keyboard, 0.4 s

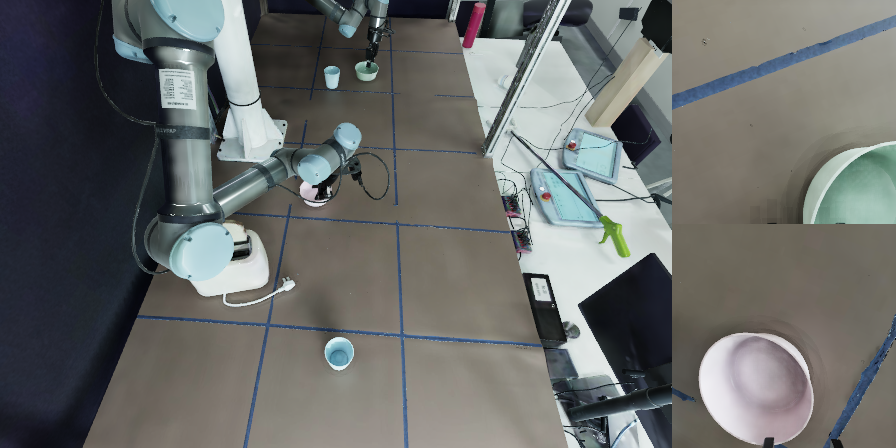R -61 909 780, -31 94 16, 25 25 -94, 40. L 182 977 1705, -11 97 -22, -41 -25 -88, 40. Camera 1015, 1 82 58, 100 -1 0

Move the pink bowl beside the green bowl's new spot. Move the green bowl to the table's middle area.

R> d1 f4 w1 L> x1
